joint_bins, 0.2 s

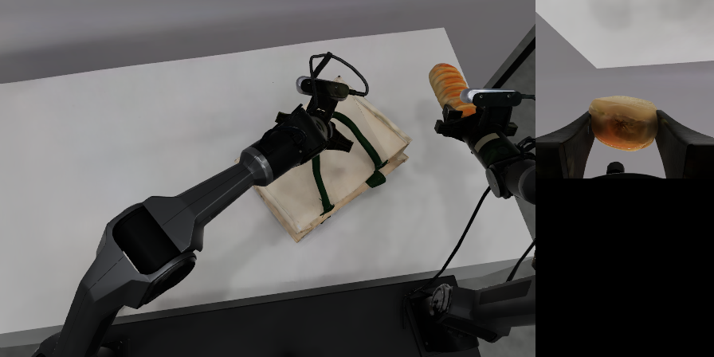R joints -32 94 -32 -38 -29 23, 373 -439 202, 85 -14 -51, 17 98 1, 52. L joints -57 133 -116 21 48 -33, 371 -145 201, 49 -30 -82, 55 83 2, 12. Camera -13 10 880, 40 -6 -92, -14 -99 0

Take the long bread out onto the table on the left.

129 128 129 131 127 126 107 129 145 115 128 120 129 0
